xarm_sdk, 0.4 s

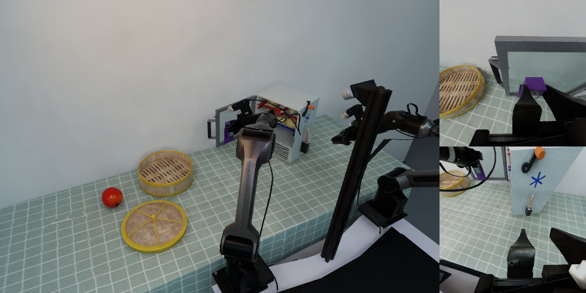R 224 -254 202, 72 19 -66, 26 -96 0, 52. L 501 49 185, 84 17 -51, 20 -98 1, 34. Camera -441 580 841, 73 -37 -58, -45 -89 0
right.set_servo_cartesian([223.8, -254.3, 201.6, 179.8, -48.4, 15.4])
right.set_gripper_position(451)
left.set_servo_cartesian([501.1, 49.0, 184.6, 178.9, -59.1, 12.5])
left.set_gripper_position(295)

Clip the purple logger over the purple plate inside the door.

right.set_servo_cartesian([223.8, -254.3, 201.6, 179.6, -48.5, 15.6])
right.set_gripper_position(452)
left.set_servo_cartesian([501.7, 51.1, 184.3, 179.5, -58.4, 12.1])
left.set_gripper_position(468)
